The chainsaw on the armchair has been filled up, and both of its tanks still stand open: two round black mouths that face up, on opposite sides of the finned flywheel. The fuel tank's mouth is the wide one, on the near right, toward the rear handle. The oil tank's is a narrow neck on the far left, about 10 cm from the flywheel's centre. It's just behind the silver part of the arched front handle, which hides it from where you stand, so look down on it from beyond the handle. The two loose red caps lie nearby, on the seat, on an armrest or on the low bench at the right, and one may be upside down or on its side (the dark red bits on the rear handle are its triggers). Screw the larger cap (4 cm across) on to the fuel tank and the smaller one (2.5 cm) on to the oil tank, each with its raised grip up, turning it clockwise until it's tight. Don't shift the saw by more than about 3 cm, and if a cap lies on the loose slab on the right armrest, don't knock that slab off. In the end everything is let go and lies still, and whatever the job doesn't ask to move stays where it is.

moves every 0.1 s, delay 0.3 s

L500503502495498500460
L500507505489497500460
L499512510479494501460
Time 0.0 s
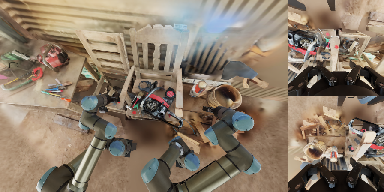C566 R601697314509588547402500518087 L421699340508588546401500517088

L499516512472492501460
L499520515465490502460
L499523516462488501470
L499524518460488501479
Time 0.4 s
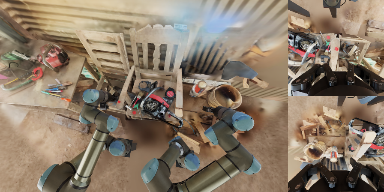C566 R601697314509588547402500518087 L421702342505595531401502512052

L499523518459488501494
L500520517463490501500
L500517515468491502500
L500513510477493501500
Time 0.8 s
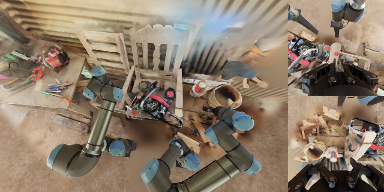C566 R601697314509588547402500518087 L420710347503599484400503497017

L500510508483495501500
L500505504492497500500
L500502502497499500500
hold
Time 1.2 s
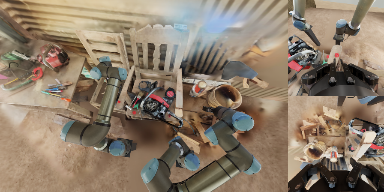C566 R601697314509588547402500518087 L420716352505586450401498486017

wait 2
L500504494502500501500
L501508488504500501500
L503516478506500502500
L504520473507499502500
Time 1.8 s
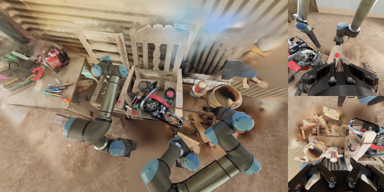C566 R601697314509588547402500518087 L420717353506584446401497485017

L503521476506499501500
L502519482504500501500
L501513491
L502508494
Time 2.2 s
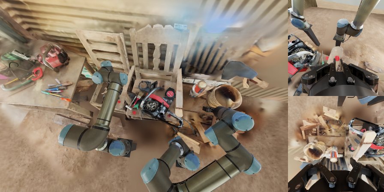C566 R601697314509588547402500518087 L421723345505587452401496484017

L500504498
L501504498
L500502499500500500483
L501501499500500500483
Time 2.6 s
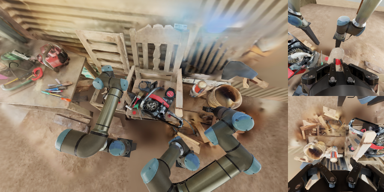C566 R601697314509588547402500518087 L422727341504589454401496484017

L500500500500500500483
hold
hold
hold
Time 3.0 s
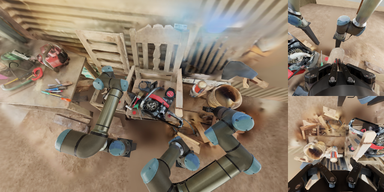C566 R601697314509588547402500518087 L422728341504589454401496484004

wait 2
L501490500
L501481501
L511465504501496500496
L520457507501493500496
L539474514503486500496
L551498519504482500496
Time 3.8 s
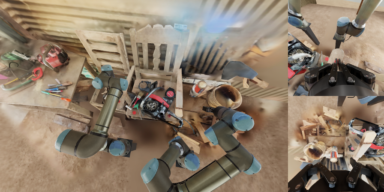C566 R601697314509588547402500518087 L422723341504589454401496484004

L557528521504480501496
L554540520504481501496
L551550518503482501496
L552549518504482500496
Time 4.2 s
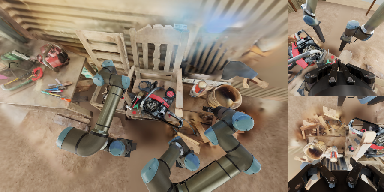C566 R601697314509588547402500518087 L436717347512591459406497466004

L547544516503484500496
L541540515503486500496
L529529510502490500496
L521521507501493500496
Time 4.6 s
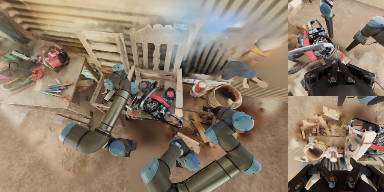C566 R601697314509588547402500518087 L457735355521593469417499444004

L510509503500497500496
L505505501
hold
hold
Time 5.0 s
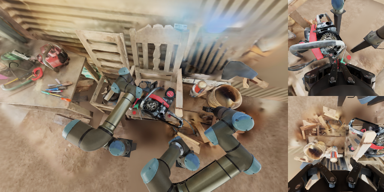C566 R601697314509588547402500518087 L465743358523593473423500436004

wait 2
L505507495
L510514490
L518524482
L523528479500499501496
L519526482
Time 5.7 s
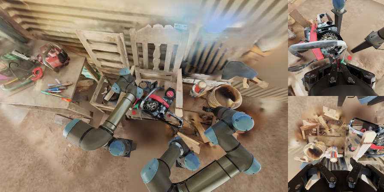C566 R601697314509588547402500518087 L467746356523593472423500436004

L511521489
L503512496
L501508498
L500504500
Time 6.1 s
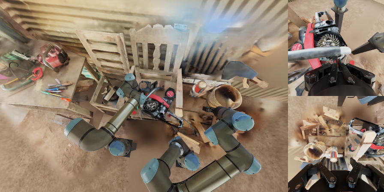C566 R601697314509588547402500518087 L473754351523593472424499435004

L499505501
L500503501500500500514
L499502501500500500509
L499500500500500500509
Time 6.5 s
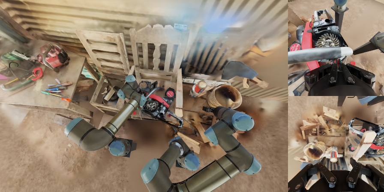C566 R601697314509588547402500518087 L474757350523593472424499435004

hold
hold
hold
L499500500499497498521
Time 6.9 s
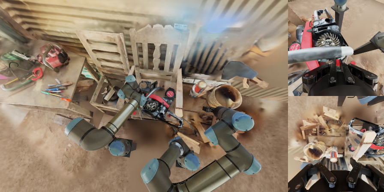C566 R601697314509588547402500518087 L474758350523593472424499435014

L499500500497494496521
L500499501493487491521
L500499502491483489509
L501504501490481487500
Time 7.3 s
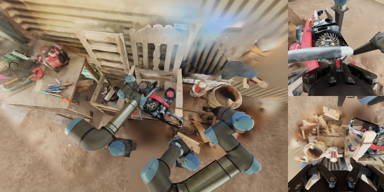C566 R601697314509588547402500518087 L474758350524593472425500434020

L503508499490481488500
L503509498492485490500
L502507499494489493500
L501504500497495496500
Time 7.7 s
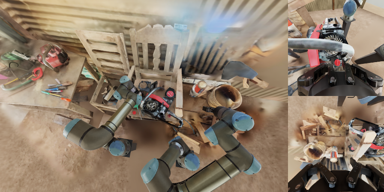C566 R601697314509588547402500518087 L474758350543585469440501420035

L501503500498496498500
hold
L500502500499498499500
L500501500499498499500
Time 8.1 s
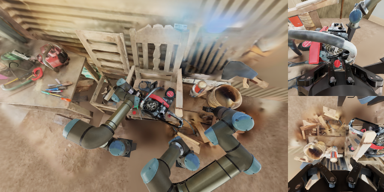C566 R601697314509588547402500518087 L475760349554579470451500413035

hold
L501501500499498499500
L501501501499498498500
hold
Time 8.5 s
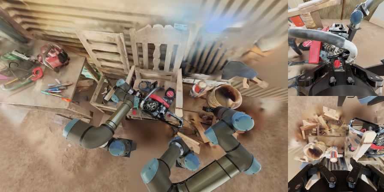C566 R601697314509588547402500518087 L475761349555578470453500412035

hold
hold
hold
L500500500500500500466
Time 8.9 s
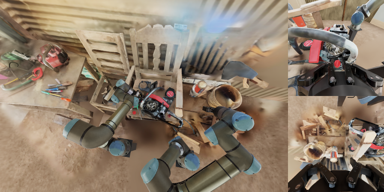C566 R601697314509588547402500518087 L475761349557577470455500411035

L500500500500500500466
L500500500500500500466
L500500499500500500476
L499500499500503500476
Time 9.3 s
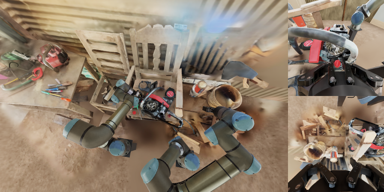C566 R601697314509588547402500518087 L475761349557577470455500411029

L499500499500506500476
L499500499500511501490
L499500499500514501490
L499501499500519501490
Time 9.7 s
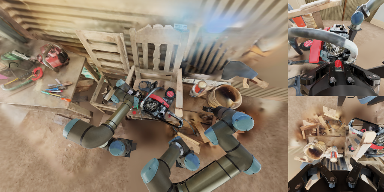C566 R601697314509588547402500518087 L475761349557576470453500412024

L499501499500521500490
L499501499500522500490
L499500499500522500490
L499500499500522500490
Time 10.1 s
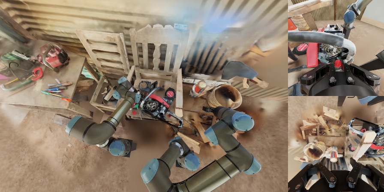C566 R601697314509588547402500518087 L475761349550577460438500422024

L499500499500522500490
L499500499500522500490
L499500499500522500490
L499500499500520500490
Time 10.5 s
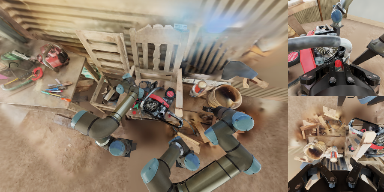C566 R601697314509588547402500518087 L474761349537577448419500442024

L500500500500517500490
L500500500500512500490
L500500500500509500490
L500501500500505500514
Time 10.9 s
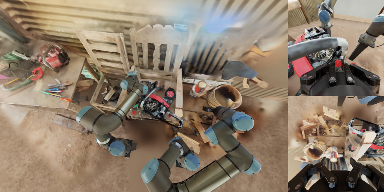C566 R601697314509588547402500518087 L474761348523576440407500464024

L500501500500502500511
L501501500500500500511
L501500500500500500506
L501499500500495500500
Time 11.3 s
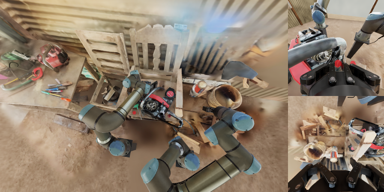C566 R601697314509588547402500518087 L474761348517576438403500474026

L501499500500490500500
L501499500500478500500
L502498501500471500500
L502498501500463500500
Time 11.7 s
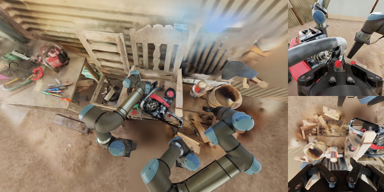C566 R601697314509588547402500518087 L474761348519576438404500471035

L502499502500461500500
L501499501500463500500
L501499501500467500500
L501498501500477500500
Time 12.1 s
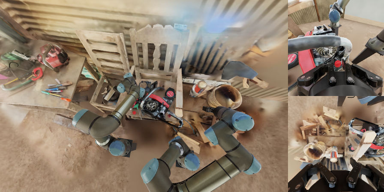C566 R601697314509588547402500518087 L475761349540576449422499438035

L501498501500483500500
L501498501500492500500
L500499500501496500500
hold
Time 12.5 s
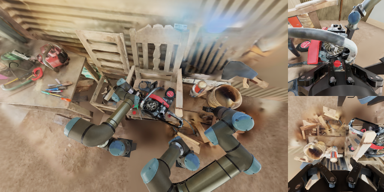C566 R601697314509588547402500518087 L475761349556576467450499413035

hold
hold
hold
L500499500500500500466
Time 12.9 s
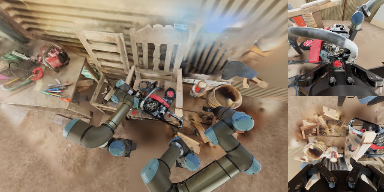C566 R601697314509588547402500518087 L475761349557577471455500411035

L500498501500500500466
L500498501500500500466
L500498501500500500475
L500499501500503500475
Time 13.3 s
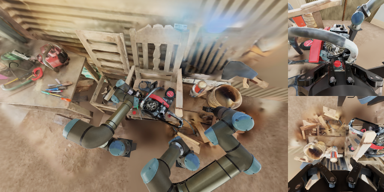C566 R601697314509588547402500518087 L475761349557577471455500411030

L500498501500506500475
L500499500500512500490
L500499500500515500490
L500499500500519500490
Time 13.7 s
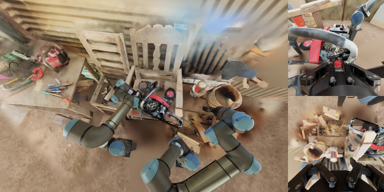C566 R601697314509588547402500518087 L475761349557577470453500412025

L500499499500520500490
L500499499500522500490
L500499499500522500490
L500499500500522500490
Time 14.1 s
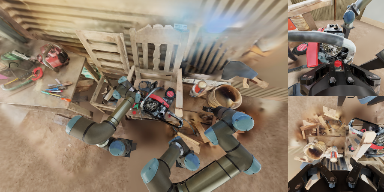C566 R601697314509588547402500518087 L475761349550577459437499422025

L500499500500522499490
L500499500500522499490
L500499500500522500490
L500500500500519500490
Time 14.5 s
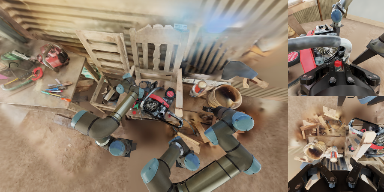C566 R601697314509588547402500518087 L474761349537577448419499442025

L500500500500517500490
L500500500500512499490
L500500500500509500490
L500500500500504500514
